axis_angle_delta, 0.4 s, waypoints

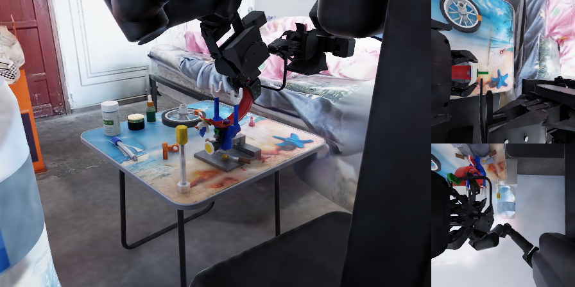R 287 -108 290, 3 100 0, 0 0 100, 5. L 344 -74 171, 0 -50 -86, -100 0 0, 51. Camera -349 657 461, 69 -61 -40, -66 -75 0

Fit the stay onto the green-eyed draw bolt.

right position: 0.0 0.0 0.0; gripper: 0.0
left position: 0.0 -0.1 -0.1; gripper: 0.9
